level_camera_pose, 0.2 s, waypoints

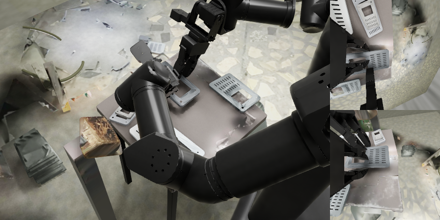R 58 820 773, -32 91 -25, 71 41 57, 30. L 1 817 714, 5 83 56, 81 -37 46, 31. Camera 873, 0 80 60, 100 0 0
R514705443468591475571541557030 L500704428505583556581463546031

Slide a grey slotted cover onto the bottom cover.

R513705433467591474570542557030 L501704421506582557580462546030
